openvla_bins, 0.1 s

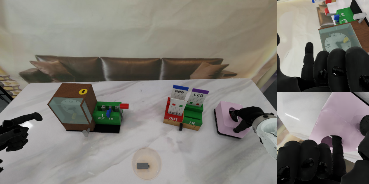R 448 153 605, -16 65 74, -40 64 -65, 38, tips -12 -132 188, -1 -181 183, -8 -135 90, 7 -131 85, 13 -128 73. L -339 118 425, 94 -28 -18, 8 -33 94, 56, tips -42 124 186, -35 192 179, -19 137 89, -7 134 78, 6 123 69. Camera 617, -1 -71 -70

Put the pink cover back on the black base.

128 129 129 128 128 128 68 128 128 128 128 128 128 128 128 128 128 128 128 128 128 128 128 128 128 128 128 128 157 128 128 128 128 128 128 128 128 128 128 128 128 128 128 128
